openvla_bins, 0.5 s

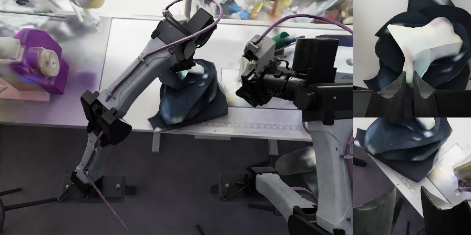R 181 -81 596, -55 -28 78, 70 -67 25, 35. L 7 -169 726, -9 -19 98, 98 -20 5, 10. Camera 818, 0 -33 -94

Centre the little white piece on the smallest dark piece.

128 128 128 128 128 128 102 112 142 147 100 121 124 0
